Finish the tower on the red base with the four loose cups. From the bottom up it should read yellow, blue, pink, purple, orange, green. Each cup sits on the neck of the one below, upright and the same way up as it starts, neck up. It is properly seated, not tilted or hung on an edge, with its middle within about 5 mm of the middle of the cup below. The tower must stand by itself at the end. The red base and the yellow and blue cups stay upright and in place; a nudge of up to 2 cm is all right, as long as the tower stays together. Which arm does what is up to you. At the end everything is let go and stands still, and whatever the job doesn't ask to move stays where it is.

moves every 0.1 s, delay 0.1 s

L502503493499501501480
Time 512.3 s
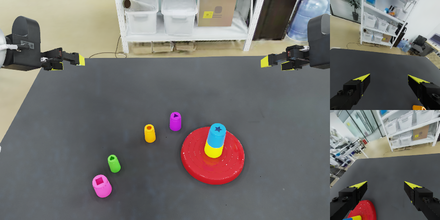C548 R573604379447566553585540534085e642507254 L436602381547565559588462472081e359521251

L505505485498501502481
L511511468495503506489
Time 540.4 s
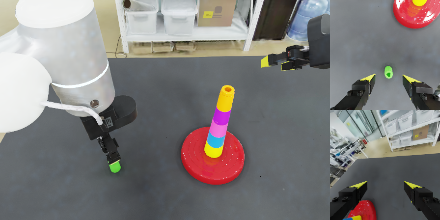C548 R573604379447566553585540534085e642507254 L465629328500600500551500414061e386504254

hold
L500506500
L500511500
L500522498
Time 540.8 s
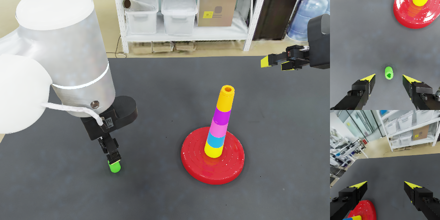C548 R573604379447566553585540534085e642507254 L465631328501600501551500414061e386504255

L499529498
L499529497
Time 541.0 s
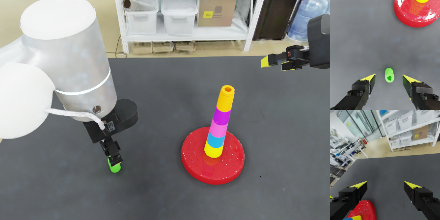C548 R573604379447566553585540534085e642507254 L465637328501600501551500414061e387506259

L498525497
L499517499499500501475
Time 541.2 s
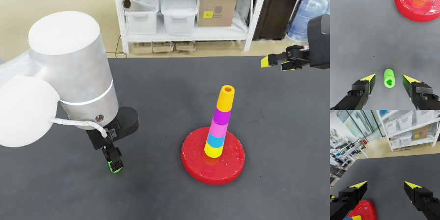C548 R573604379447566553585540534085e642507254 L465641328501600501551500414061e388507261

L499511499499500501475
L500505501500500500460
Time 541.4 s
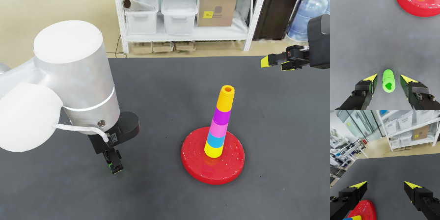C548 R573604379447566553585540534085e642507254 L465643327500600500551500414039e388508262

L500501502500500500471
L499500501500500500483
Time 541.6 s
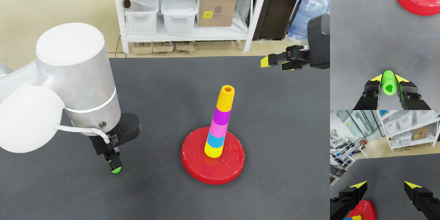C548 R573604379447566553585540534085e642507254 L465643327500600500551500414025e388508262

L499500501500500500486
L500491501500500500486
